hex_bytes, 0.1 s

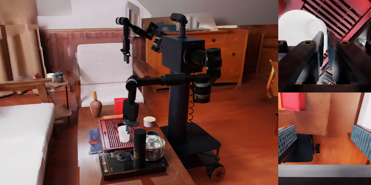R -109 530 2214, 0 100 -4, -29 4 96, 84. L -67 781 1438, -10 99 10, 73 14 -67, 5. Camera 919, 0 34 94, 100 0 0

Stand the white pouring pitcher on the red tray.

80080080080080080000080880680D800800800FFF
